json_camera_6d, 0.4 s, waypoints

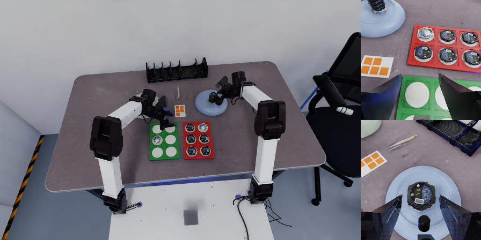R 198 -136 1083, -53 4 85, 63 -65 42, 60. L -43 2 992, 70 31 64, 15 81 -56, 60. Camera 919, -1 -55 -83
{"right": {"position": [0.198, -0.136, 1.083], "rotation": [-0.566, -0.760, -0.319, 0.633, -0.648, 0.423], "gripper": 0.060}, "left": {"position": [-0.043, 0.002, 0.992], "rotation": [0.694, -0.492, -0.525, 0.154, 0.814, -0.561], "gripper": 0.060}}

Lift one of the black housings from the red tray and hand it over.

{"right": {"position": [0.203, -0.112, 1.045], "rotation": [-0.655, -0.642, -0.398, 0.430, -0.750, 0.503], "gripper": 0.061}, "left": {"position": [-0.042, 0.002, 0.992], "rotation": [0.694, -0.494, -0.524, 0.156, 0.814, -0.560], "gripper": 0.061}}
